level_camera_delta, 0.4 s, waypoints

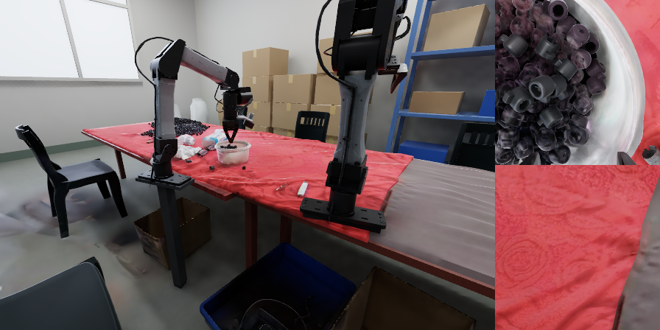R 399 9 727, 22 88 43, 91 -3 -41, 98. L -74 212 933, -1 100 6, 10 7 -99, 36. Camera 331, 0 34 94, 100 1 0

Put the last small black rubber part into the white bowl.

R500500500500500500501 L522502429514444470501
